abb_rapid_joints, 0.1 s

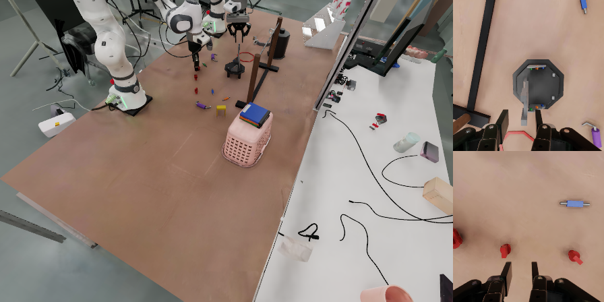R joints 36 -4 22 -153 4 148 17, 215 -171 120, -1 0 -100, 63 -78 -1, 29. L joints -33 15 -22 -109 15 123 8, 393 51 241, 10 4 -99, -93 -34 -10, 36. Camera 861 -1149 871, -22 54 -81, 89 44 6
T_ROB_R: MoveAbsJ [36.3,-4.4,22.5,-152.7,4.1,147.9,16.8], vmax, fine, tool0;
T_ROB_R: g_MoveTo 29.5;
T_ROB_L: MoveAbsJ [-33.4,15.1,-22.0,-108.7,14.6,122.8,8.4], vmax, fine, tool0;
T_ROB_L: g_MoveTo 36.3;

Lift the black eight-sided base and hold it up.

T_ROB_R: MoveAbsJ [36.5,-2.6,23.4,-152.4,1.9,149.7,18.9], vmax, fine, tool0;
T_ROB_R: g_MoveTo 30.1;
T_ROB_L: MoveAbsJ [-33.3,15.1,-21.9,-108.6,14.6,122.8,8.3], vmax, fine, tool0;
T_ROB_L: g_MoveTo 35.7;
